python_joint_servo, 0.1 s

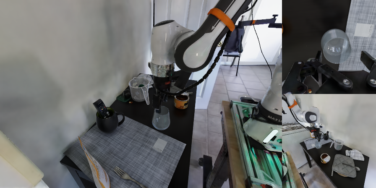R joints -5 0 17 -148 0 147 17, 427 89 134, -3 0 -100, 9 100 0, 81. Camera 315 571 530, 34 -76 -55, -92 -38 -4
arm.servo_j([-0.091, 0.000, 0.292, -2.582, -0.004, 2.564, 0.294])
arm.gripper.move(0.081)

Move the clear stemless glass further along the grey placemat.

arm.servo_j([-0.095, -0.012, 0.287, -2.606, -0.005, 2.601, 0.294])
